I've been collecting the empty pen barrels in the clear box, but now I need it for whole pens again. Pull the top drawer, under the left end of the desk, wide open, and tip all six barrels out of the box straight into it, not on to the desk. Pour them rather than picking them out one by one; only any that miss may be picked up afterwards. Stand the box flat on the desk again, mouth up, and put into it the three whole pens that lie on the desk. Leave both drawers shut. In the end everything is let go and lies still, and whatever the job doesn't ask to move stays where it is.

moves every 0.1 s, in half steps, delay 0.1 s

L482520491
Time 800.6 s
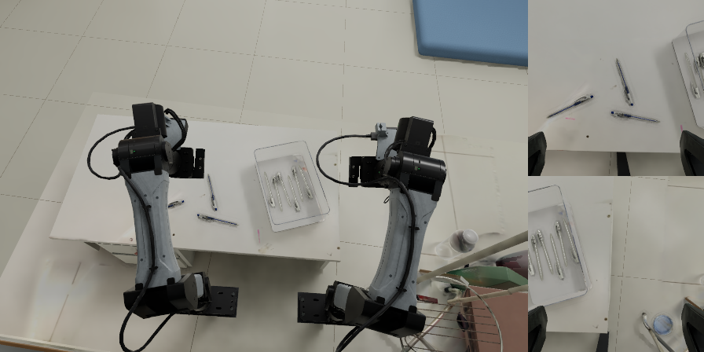C562 R567674342502587549600500497098 L451677348504591542600497495098

L465540484502500501500
L449556475504502501490
L447550478510506503490
L450542483513510502494
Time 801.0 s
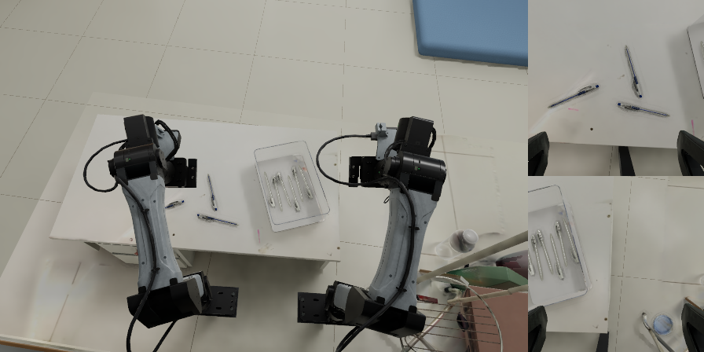C562 R567674342502587549600500497098 L445686344503592538600497499092

L451542489515512503493
L450546491515512503493
L451548489515514503500
L451546489515514503493
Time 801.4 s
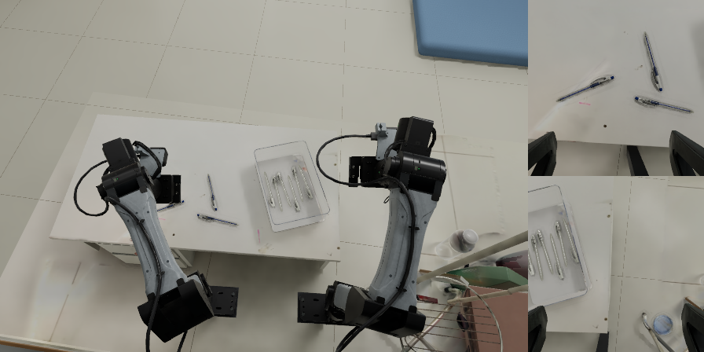C562 R567674342502587549600500497098 L436696339503592539600497499083

L451546489516514505493
L453546490515514506500
L455548487515514506494
L455548487515514506494
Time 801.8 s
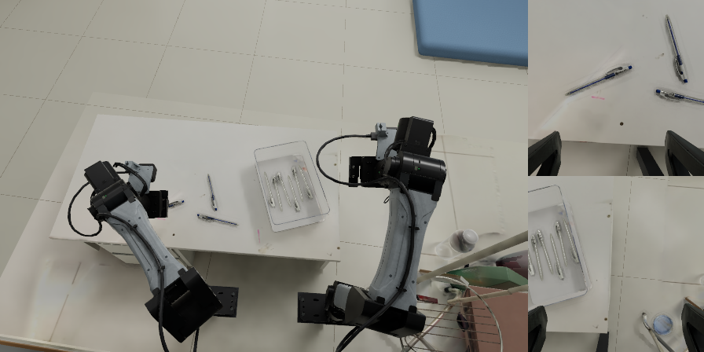C562 R567674342502587549600500497098 L427706334504591541600497499075

L456550485514514505500
L457552484514512505494
L457556484515512503494
L459560482513512502500
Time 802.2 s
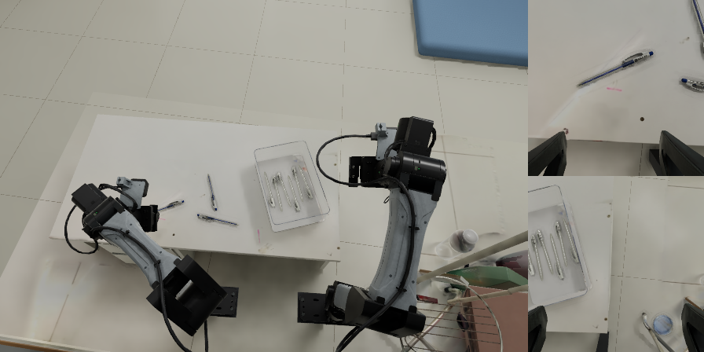C562 R567674342502587549600500497098 L420716329503590543600498497067

L461562482512512504495
L463562480512512504495
L464562478514512505500
L465562477514510505495
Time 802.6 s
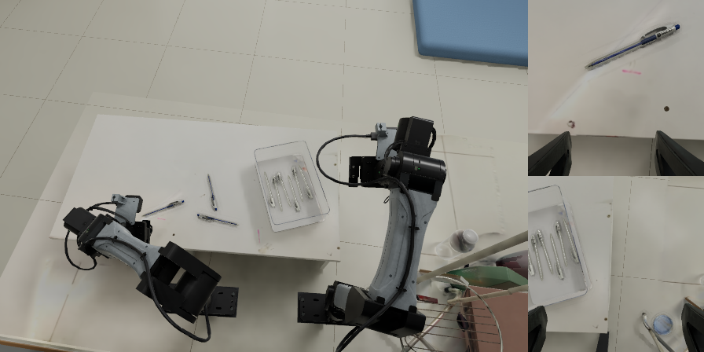C562 R567674342502587549600500497098 L413728323504590544600497497061

L469564475514510505495
L471564476514510505500
L470564473514510505495
L471560476512510504495
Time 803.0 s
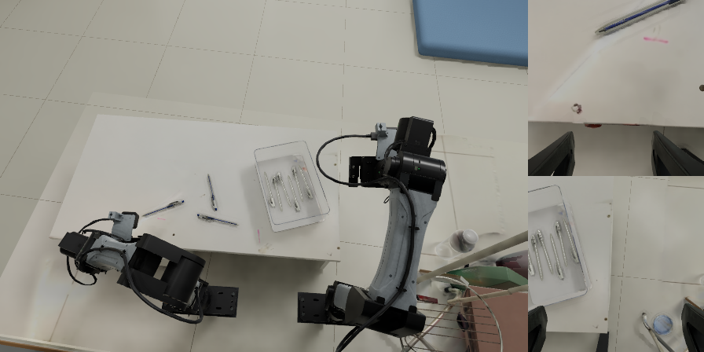C562 R567674342502587549600500497098 L409740317504589546600497496056

L475552479512510504500
L479540487511508505500
L487532491512508504500
L490526493512506504500
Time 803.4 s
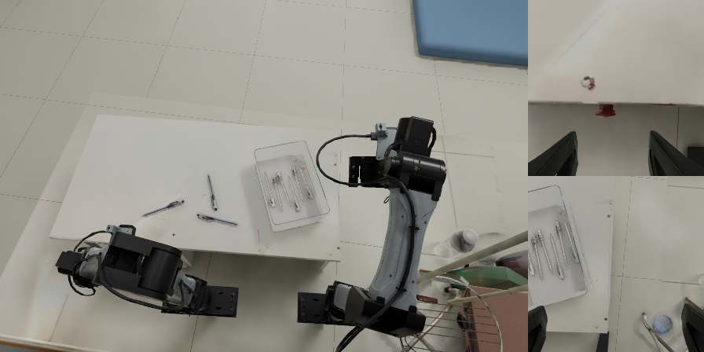C562 R567674342502587549600500497098 L404749312504588547600499494053

L494522495512506501500
L498518496510504500500
L500514500508504499500
L501512498510504497500
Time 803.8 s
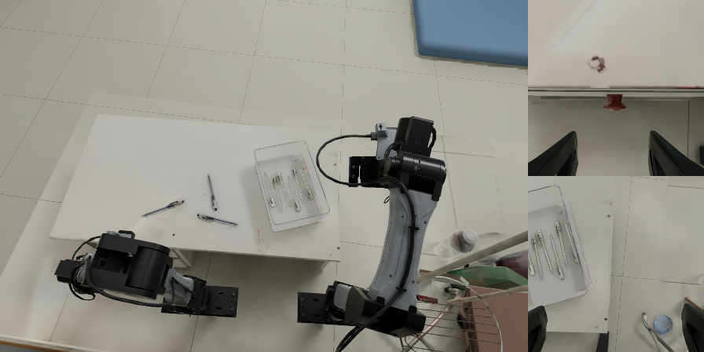C562 R567674342502587549600500497098 L401753310502588548600501493053

L504512498508502496500
L504512498508502496500
L504508501508502496500
L508506503508502496500
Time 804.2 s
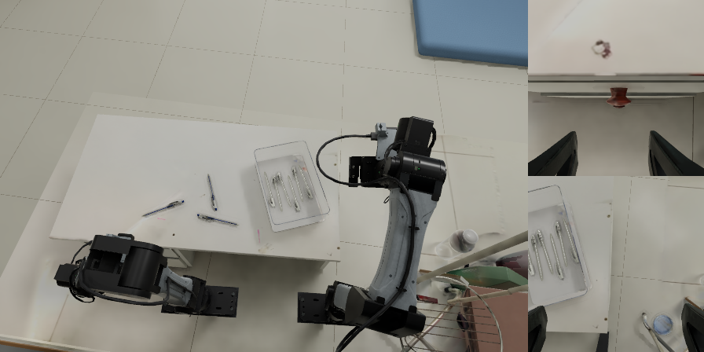C562 R567674342502587549600500497098 L400756308502587549600502492053

L509502504508502496500
L508498506508502496500
L511498505509500494500
L511498505508500493500
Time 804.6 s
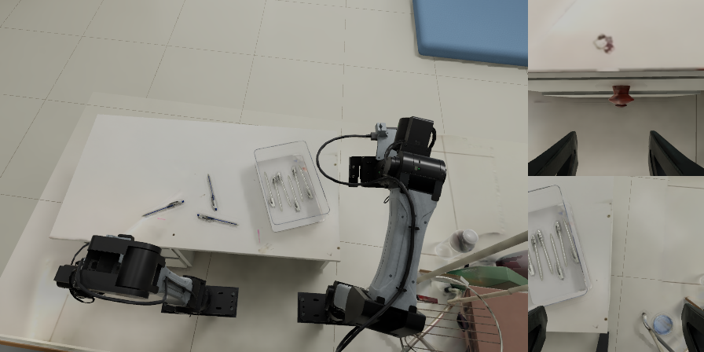C562 R567674342502587549600500497098 L400756308502587549600503492053

L512498507508500493500
L512500507508500493500
L512498504505500494500
L509500502
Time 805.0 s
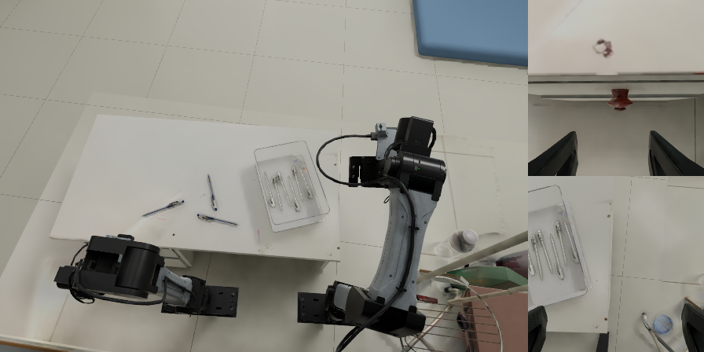C562 R567674342502587549600500497098 L400756309503586551600502492053

L507500500
hold
hold
hold
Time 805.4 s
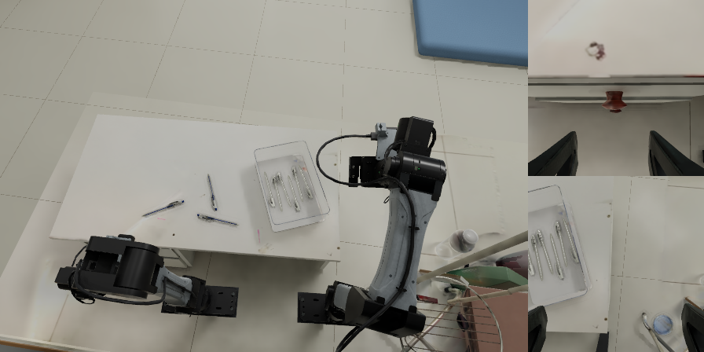C562 R567674342502587549600500497098 L401756309504585552600500492053

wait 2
L499520512499500502494
L499540524499500502494
L501558536499500502493
L495562544
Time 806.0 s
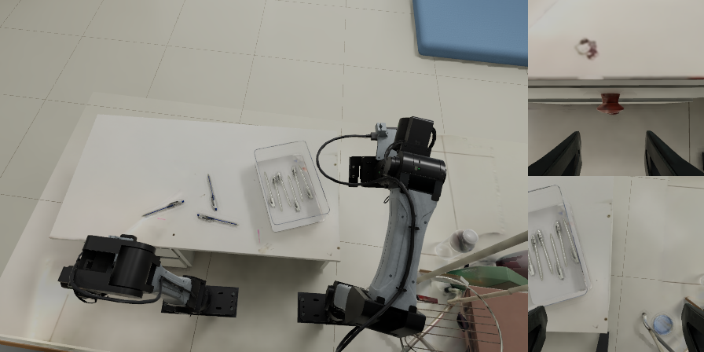C562 R567674342502587549600500497098 L403760311507585552600498491047

L485538531501496508467
L474516518502494511468
L489504512501498506483
L498500513
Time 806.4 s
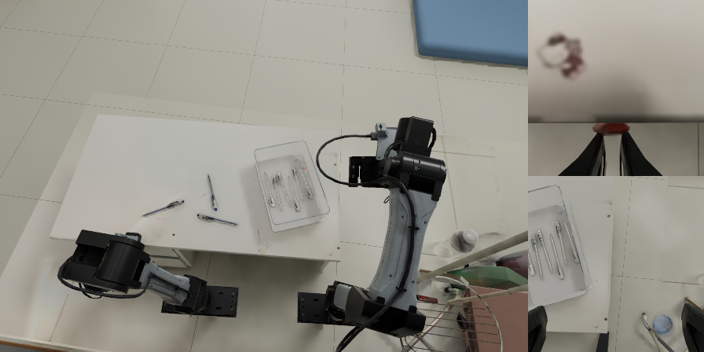C562 R567674342502587549600500497098 L402766313505586550600499492013

L497498515
L497498515
L498498513
L497496483
